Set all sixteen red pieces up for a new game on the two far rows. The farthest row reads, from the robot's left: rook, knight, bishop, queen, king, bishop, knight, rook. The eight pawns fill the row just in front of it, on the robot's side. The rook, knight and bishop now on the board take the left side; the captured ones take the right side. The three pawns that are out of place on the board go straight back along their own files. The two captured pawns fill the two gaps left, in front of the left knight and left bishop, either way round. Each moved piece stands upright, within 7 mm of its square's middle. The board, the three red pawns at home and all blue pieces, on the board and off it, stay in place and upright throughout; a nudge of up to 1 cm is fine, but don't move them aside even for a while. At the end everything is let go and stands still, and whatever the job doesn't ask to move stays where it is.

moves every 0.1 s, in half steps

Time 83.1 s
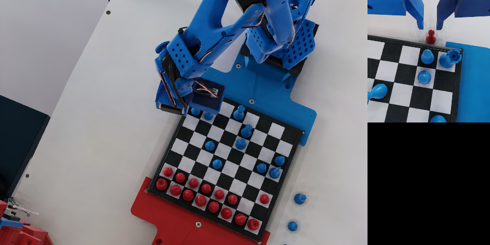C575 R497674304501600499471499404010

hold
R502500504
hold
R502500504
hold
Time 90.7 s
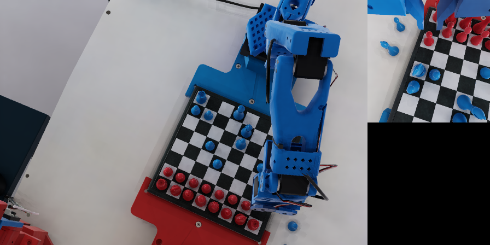C575 R533670268500600499599500484010

hold
R501512502
R502522504503500501500
R502522504
R501518502
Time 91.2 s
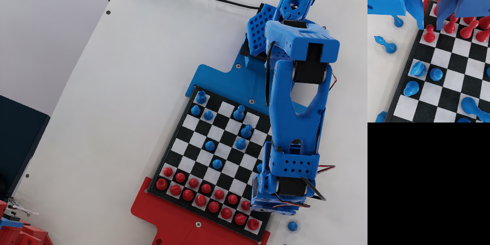C575 R534673268500600499599500485010

R500512500
R500508500
R499504498500500500489
R499500498500502500489
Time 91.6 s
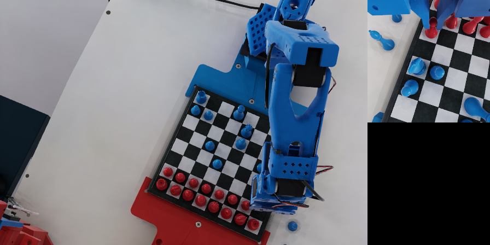C575 R534675269500600501599500485005

R499500498500502500495
hold
R498488496498500501500
R498476496
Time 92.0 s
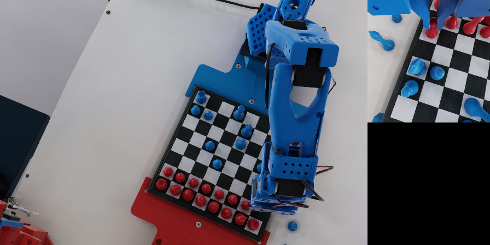C575 R534674269500600501599500485004

R498478496
R499480498
R500488500
R500494500
